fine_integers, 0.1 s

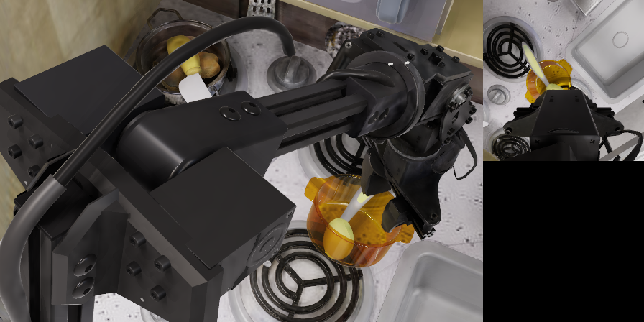R 303 -111 117, 0 0 -100, -68 -73 0, 26. Camera -5 -123 660, 46 22 -86, 42 -91 0
30337,-11064,11696,-29225,11474,63,2648

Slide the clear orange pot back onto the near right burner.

30374,-11451,10652,-28954,11902,1134,2536
